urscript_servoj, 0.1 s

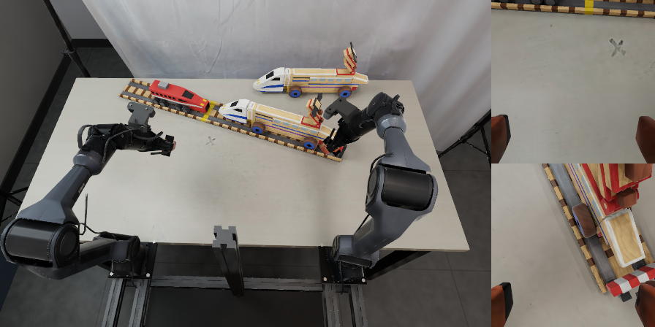R joints -18 92 -64 22 59 -67, 332 -290 155, 25 26 -93, 71 -70 -1, 99. L joints -9 70 -47 -10 40 15, 299 240 182, 53 -15 -84, -27 -96 0, 98. Camera -192 -49 903, 50 3 -86, 3 -100 -2
servoj([-0.3213, 1.6134, -1.1117, 0.3881, 1.0253, -1.1609]) # right
rq_move(1) # right
servoj([-0.1496, 1.2276, -0.8259, -0.1699, 0.7050, 0.2615]) # left
rq_move(4) # left

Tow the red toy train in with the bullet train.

servoj([-0.2798, 1.4923, -1.0132, 0.3281, 0.9795, -0.9453]) # right
rq_move(0) # right
servoj([-0.1213, 1.1076, -0.7198, -0.1109, 0.7475, 0.1652]) # left
rq_move(1) # left
